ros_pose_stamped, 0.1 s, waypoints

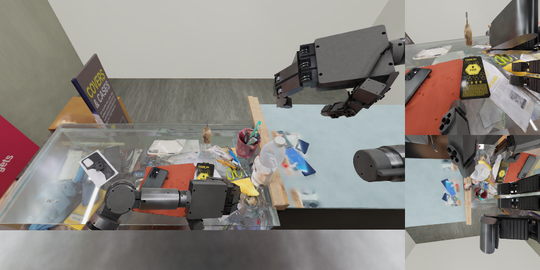R 385 -253 361, 20 -16 -97, -63 -78 0, 61, tips -59 -57 143, -75 -126 141, -52 -147 140, -6 -90 64. L 284 -16 47, 49 31 -81, 44 -89 -7, 115, tips -60 52 145, -88 181 129, -66 207 124, -11 105 32. Base. Head 0 50. Camera 58 -1 632, 64 0 -77, 0 -100 0
right_pose: {position: {x: 0.3854, y: -0.2533, z: 0.3606}, orientation: {x: 0.935, y: -0.330, z: 0.125, w: 0.044}}
right_gripper: {position: 0.0613}
right_thumb: {thumb_x: -0.0588, thumb_y: -0.0566, thumb_z: 0.1426}
right_index: {index_x: -0.0749, index_y: -0.1260, index_z: 0.1413}
right_middle: {middle_x: -0.0521, middle_y: -0.1467, middle_z: 0.1402}
right_ring: {ring_x: -0.0055, ring_y: -0.0899, ring_z: 0.0639}
left_pose: {position: {x: 0.2843, y: -0.0162, z: 0.0468}, orientation: {x: -0.930, y: -0.207, z: -0.287, w: 0.101}}
left_gripper: {position: 0.1153}
left_thumb: {thumb_x: -0.0603, thumb_y: 0.0522, thumb_z: 0.1451}
left_index: {index_x: -0.0877, index_y: 0.1806, index_z: 0.1290}
left_middle: {middle_x: -0.0665, middle_y: 0.2074, middle_z: 0.1243}
left_ring: {ring_x: -0.0112, ring_y: 0.1048, ring_z: 0.0320}
base: {forward: 0.0000, left: 0.0000, turn_left: 0.000}
head: {pan: 0.001, tilt: 0.870}

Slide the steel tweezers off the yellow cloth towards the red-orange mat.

right_pose: {position: {x: 0.3853, y: -0.2531, z: 0.3606}, orientation: {x: 0.936, y: -0.328, z: 0.121, w: 0.041}}
right_gripper: {position: 0.0636}
right_thumb: {thumb_x: -0.0587, thumb_y: -0.0569, thumb_z: 0.1424}
left_pose: {position: {x: 0.2740, y: -0.0216, z: 0.0507}, orientation: {x: -0.894, y: -0.271, z: -0.334, w: 0.127}}
left_gripper: {position: 0.1226}
left_thumb: {thumb_x: -0.0605, thumb_y: 0.0509, thumb_z: 0.1455}
left_index: {index_x: -0.0886, index_y: 0.1821, index_z: 0.1286}
left_middle: {middle_x: -0.0675, middle_y: 0.2090, middle_z: 0.1237}
left_ring: {ring_x: -0.0111, ring_y: 0.1048, ring_z: 0.0322}
head: {pan: 0.000, tilt: 0.867}
